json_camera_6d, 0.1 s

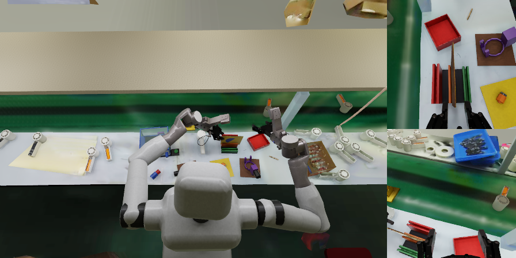R 356 -22 1150, -22 -38 90, 96 -24 14, 70. L 165 40 1247, 67 38 64, -2 87 -49, 27. Camera 1234, 0 -52 -85
{"right": {"position": [0.356, -0.022, 1.150], "rotation": [-0.167, -0.894, -0.416, 0.960, -0.243, 0.137], "gripper": 0.070}, "left": {"position": [0.165, 0.040, 1.247], "rotation": [0.746, -0.309, -0.590, -0.023, 0.873, -0.488], "gripper": 0.027}}

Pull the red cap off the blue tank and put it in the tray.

{"right": {"position": [0.356, -0.022, 1.150], "rotation": [-0.167, -0.894, -0.416, 0.960, -0.243, 0.137], "gripper": 0.070}, "left": {"position": [0.130, 0.033, 1.227], "rotation": [0.764, -0.320, -0.560, 0.010, 0.874, -0.486], "gripper": 0.046}}
